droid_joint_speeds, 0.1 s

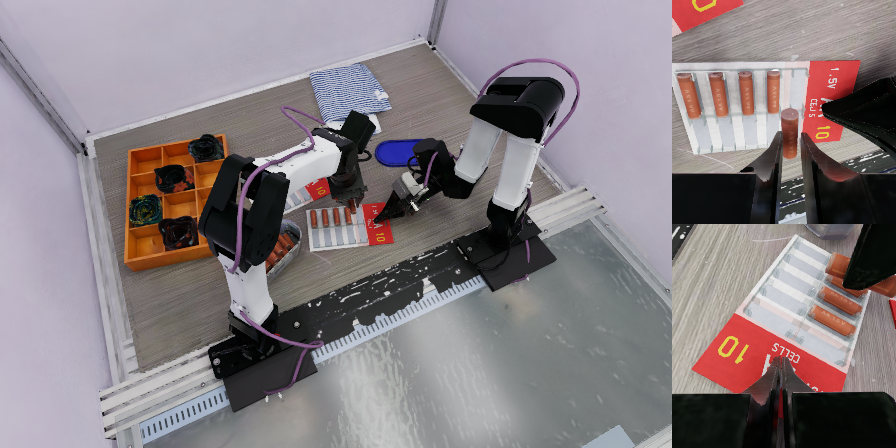R joints 27 100 10 55 -62 -48, 165 -65 21, -7 96 -27, 96 14 25, 0. L joints -57 100 70 -38 -6 -41, 208 -7 85, 29 -25 -92, -26 -95 18, 13. Camera -265 248 873, 47 -21 -86, -42 -91 0

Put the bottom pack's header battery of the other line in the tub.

[0.00, 0.00, 0.00, 0.00, 0.00, 0.00, 1.00, 0.20, -0.51, -0.33, -0.13, -0.08, -0.15, 1.00]
